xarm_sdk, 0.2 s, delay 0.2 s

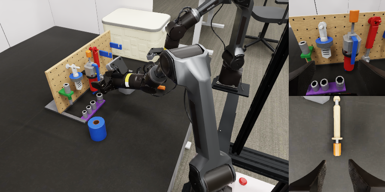R 266 -167 84, 10 1 -99, 4 -100 0, 42. L 468 35 147, 96 -10 -26, -12 -99 -5, 83. Camera 50 620 639, 29 -71 -64, -93 -38 1
right.set_servo_cartesian([266.1, -167.2, 84.1, -179.8, -5.9, 2.0])
right.set_gripper_position(355)
left.set_servo_cartesian([468.4, 35.4, 146.6, -169.7, -74.8, -16.6])
left.set_gripper_position(705)

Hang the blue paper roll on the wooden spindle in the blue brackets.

right.set_servo_cartesian([266.2, -167.1, 84.3, -179.8, -6.0, 2.0])
right.set_gripper_position(353)
left.set_servo_cartesian([413.1, 148.2, 119.8, -164.1, -70.1, -27.4])
left.set_gripper_position(718)
